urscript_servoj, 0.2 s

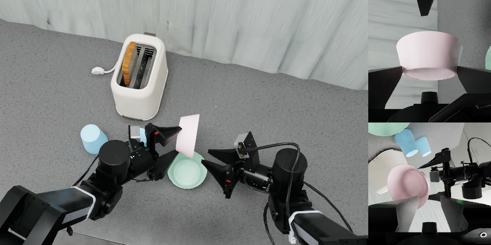R joints 8 94 31 44 -60 9, 324 -57 229, 34 92 -18, -80 38 46, 39. L joints -21 99 31 52 26 -96, 367 25 205, 63 -73 -27, -36 3 -93, 82. Camera 64 -4 991, 41 2 -91, 9 -100 2
servoj([0.1345, 1.6325, 0.5374, 0.7616, -1.0524, 0.1495]) # right
rq_move(137) # right
servoj([-0.3751, 1.7229, 0.5497, 0.9045, 0.4547, -1.6794]) # left
rq_move(7) # left

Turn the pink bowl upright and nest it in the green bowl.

servoj([0.1514, 1.6377, 0.5295, 0.8342, -1.0163, 0.2180]) # right
rq_move(136) # right
servoj([-0.3765, 1.7170, 0.5504, 0.9140, 0.4589, -1.6782]) # left
rq_move(39) # left
